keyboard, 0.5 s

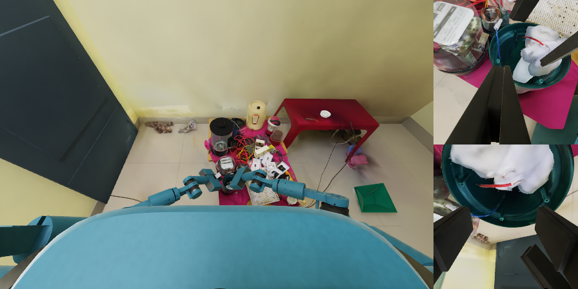R 96 936 398, -43 87 26, -52 0 -86, 57. L 24 923 398, 57 75 35, 52 0 -85, 0. Base. Camera 1095, 0 80 60, 100 0 0

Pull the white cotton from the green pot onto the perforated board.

R> f5 x1 L> f3
